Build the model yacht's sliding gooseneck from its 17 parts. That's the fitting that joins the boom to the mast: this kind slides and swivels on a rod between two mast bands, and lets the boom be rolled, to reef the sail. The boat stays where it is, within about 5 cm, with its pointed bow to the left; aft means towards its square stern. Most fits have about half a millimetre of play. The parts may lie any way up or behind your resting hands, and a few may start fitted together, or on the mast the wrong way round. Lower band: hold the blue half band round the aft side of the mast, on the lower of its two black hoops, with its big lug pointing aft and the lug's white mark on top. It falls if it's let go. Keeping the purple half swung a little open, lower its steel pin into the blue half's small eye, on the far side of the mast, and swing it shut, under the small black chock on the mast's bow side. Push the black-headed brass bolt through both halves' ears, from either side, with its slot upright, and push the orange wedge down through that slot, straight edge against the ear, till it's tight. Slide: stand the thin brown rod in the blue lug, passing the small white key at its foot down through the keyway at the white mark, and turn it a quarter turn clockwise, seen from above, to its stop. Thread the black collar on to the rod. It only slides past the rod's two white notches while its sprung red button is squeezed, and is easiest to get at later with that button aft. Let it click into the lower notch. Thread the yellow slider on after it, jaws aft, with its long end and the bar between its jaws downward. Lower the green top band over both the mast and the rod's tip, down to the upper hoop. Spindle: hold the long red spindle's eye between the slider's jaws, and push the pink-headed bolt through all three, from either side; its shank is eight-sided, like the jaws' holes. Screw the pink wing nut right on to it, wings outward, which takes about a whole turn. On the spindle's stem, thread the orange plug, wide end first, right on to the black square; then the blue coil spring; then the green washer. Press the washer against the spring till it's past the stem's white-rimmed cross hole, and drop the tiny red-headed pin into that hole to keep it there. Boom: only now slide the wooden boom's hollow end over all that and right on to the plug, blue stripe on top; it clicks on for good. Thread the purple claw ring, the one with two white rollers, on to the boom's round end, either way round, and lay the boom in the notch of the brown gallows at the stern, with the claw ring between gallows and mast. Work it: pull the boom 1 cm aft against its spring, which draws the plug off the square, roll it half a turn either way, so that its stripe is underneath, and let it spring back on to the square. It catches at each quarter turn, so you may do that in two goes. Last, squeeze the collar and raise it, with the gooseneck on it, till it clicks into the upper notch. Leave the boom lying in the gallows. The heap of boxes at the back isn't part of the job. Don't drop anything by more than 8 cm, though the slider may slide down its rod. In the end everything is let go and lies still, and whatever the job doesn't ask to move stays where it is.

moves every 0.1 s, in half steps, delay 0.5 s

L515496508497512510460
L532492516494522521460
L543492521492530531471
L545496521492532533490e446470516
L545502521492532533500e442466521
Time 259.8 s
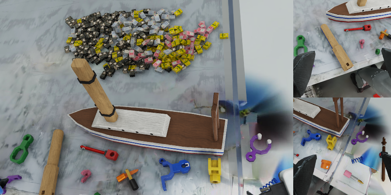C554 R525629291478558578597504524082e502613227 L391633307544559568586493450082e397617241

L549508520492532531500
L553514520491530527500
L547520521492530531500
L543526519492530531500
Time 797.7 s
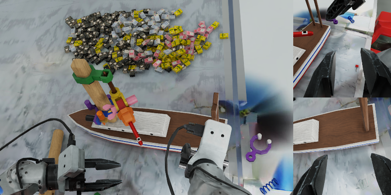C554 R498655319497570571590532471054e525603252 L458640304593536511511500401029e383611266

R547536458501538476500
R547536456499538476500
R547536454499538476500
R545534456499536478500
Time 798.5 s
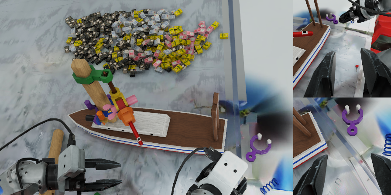C554 R515665310548562563572513432054e513614246 L458640304593536511511500401029e383611266

R508512481499508492500
R508514481499508492500
R506512483499506494500
R502512484497506494500
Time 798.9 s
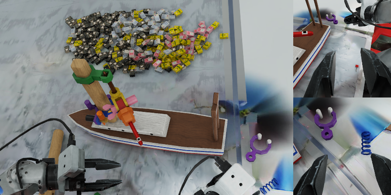C554 R522669305564556552559507420054e507617247 L458640304593536511511500401029e383611266

R500510484497504494500
R500510484497504494500
R500510484497502494500
R499510488
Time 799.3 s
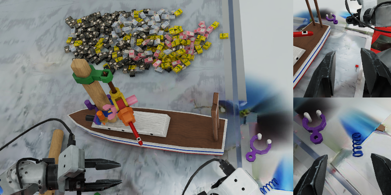C554 R525671303571553547553505415054e504619248 L458640304593536511511500401029e383611266

R495508489
R491506491
R489506493
R489506491
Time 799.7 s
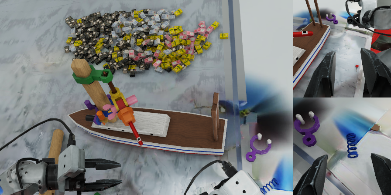C554 R527672302574550544548504413054e502619249 L458640304593536511511500401029e383611266

R487506491
R487506493
R487506493
R487506493
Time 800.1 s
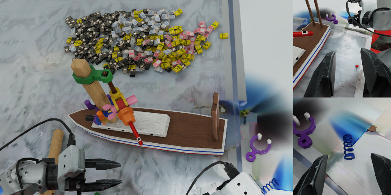C554 R528672302576549542547503412054e502620249 L458640304593536511511500401029e383611266

R489504493
R489504491
R489504493
R491504493
R491504493
R491504493
R491504493
R491504493
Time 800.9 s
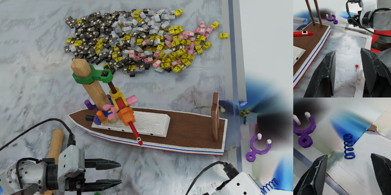C554 R527672302576549543547503412054e502620249 L458640304593536511511500401029e383611266

R491504493
R493504495
R496502496
hold
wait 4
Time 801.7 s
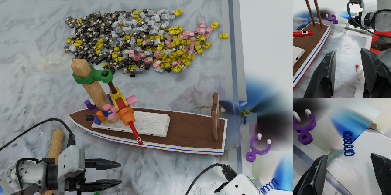C554 R526673301575550543549503413054e501620249 L458640304593536511511500401029e383611266

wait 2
R502502502500502500487
R506504503500500500487
R511506505500500500491
R513506507
R515506506
R515506506
R513506505502502498500
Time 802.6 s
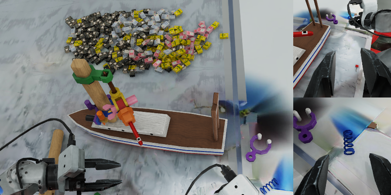C554 R526673301575550544549502413046e501620249 L458640304593536511511500401029e383611266

R513504505
R511504505
R515504504
R515506504
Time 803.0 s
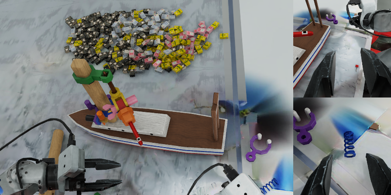C554 R528674302574550544550502413041e501620250 L458640304593536511511500401029e383611266

R513506505
R513506507
R511504505
R510506503
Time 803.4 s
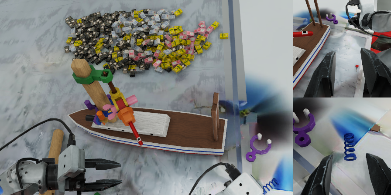C554 R529675302575549545550502413041e501620251 L458640304593536511511500401029e383611266

R510506503
R513506505
R513506505
R511504505
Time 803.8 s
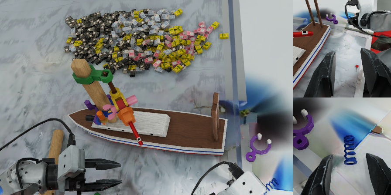C554 R531676303575549545550502413041e500620253 L458640304593536511511500401029e383611266

R511504505
R513504505
R513506505
R513506505
